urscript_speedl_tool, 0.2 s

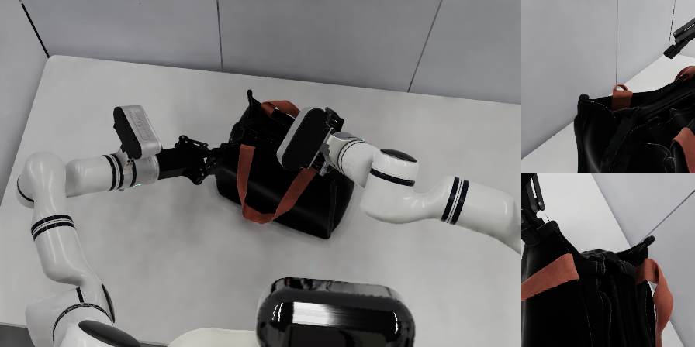R 94 1019 562, -23 75 62, 48 -47 74, 60. L -79 1058 539, 77 50 40, 46 0 -89, 6. Camera 1224, 0 90 43, 100 0 0

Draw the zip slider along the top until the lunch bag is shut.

speedl(in_tool([-0.027, 0.002, -0.014, 0.00, 0.00, 0.00]), a=5) # right
rq_move(0) # right
speedl(in_tool([0.000, 0.000, 0.000, 0.00, 0.00, 0.00]), a=5) # left
rq_move(255) # left
